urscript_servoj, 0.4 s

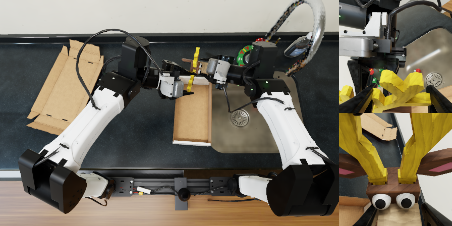R joints 1 90 66 -17 -56 -73, 395 -106 230, 41 83 -38, 81 -15 56, 42. L joints -24 95 76 -16 62 71, 323 -59 276, -1 -96 -27, -77 18 -61, 54. Camera 90 1 780, 26 1 -96, 0 -100 -1
servoj([0.0181, 1.5642, 1.1555, -0.3016, -0.9703, -1.2755]) # right
rq_move(144) # right
servoj([-0.4220, 1.6571, 1.3336, -0.2841, 1.0765, 1.2424]) # left
rq_move(111) # left

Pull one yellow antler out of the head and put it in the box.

servoj([0.0067, 1.5919, 1.1410, -0.3128, -0.8685, -1.2819]) # right
rq_move(162) # right
servoj([-0.4283, 1.6167, 1.3496, -0.2956, 1.1351, 1.2539]) # left
rq_move(128) # left
